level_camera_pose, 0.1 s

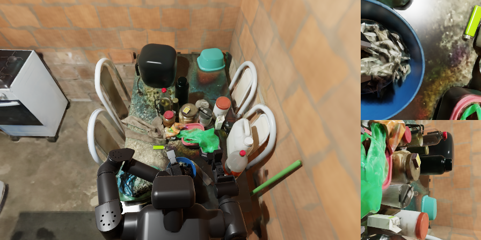R 204 1153 557, -16 24 96, 99 0 17, 107. L 20 1260 430, 9 93 35, 93 -20 29, 40. Camera 1379, 2 84 55, 100 -2 0
R551788389484524596599500517107 L505815357509593535593480529040

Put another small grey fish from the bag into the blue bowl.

L505802356510593536593479529040
